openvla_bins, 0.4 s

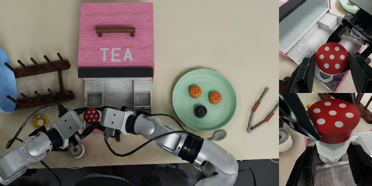R -117 66 864, -86 -15 48, 24 -96 12, 37. L -128 62 817, 66 -36 65, 57 81 -12, 41. Camera 930, 0 -27 -96

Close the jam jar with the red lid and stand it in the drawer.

128 128 128 128 128 128 0 128 128 134 129 128 128 0
